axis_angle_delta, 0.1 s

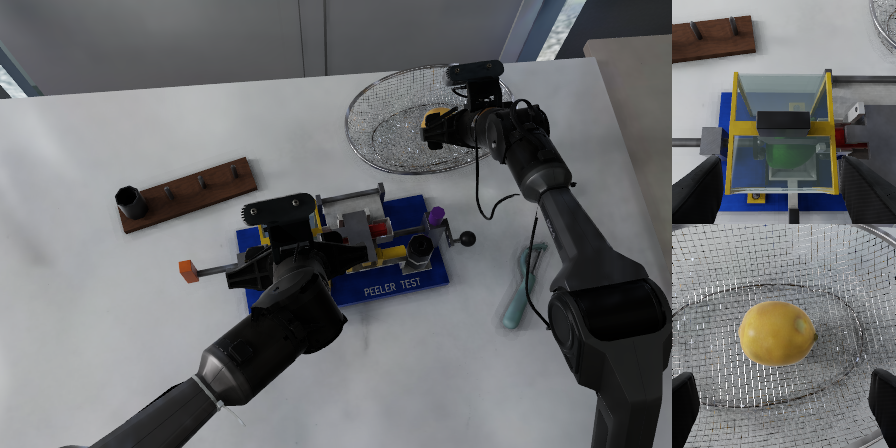R 590 -230 121, 60 5 -80, 10 -99 1, 93. L 356 43 213, 61 8 -79, 13 -99 0, 66. Camera 84 9 893, 41 -3 -91, -7 -100 0

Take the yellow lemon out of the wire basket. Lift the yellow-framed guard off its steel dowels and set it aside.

right position: 1.3 0.8 -2.6; rotation: 0.00 0.94 0.35 1.7; gripper: 9.2
left rotation: 0.97 -0.07 -0.25 0.2; gripper: 6.5
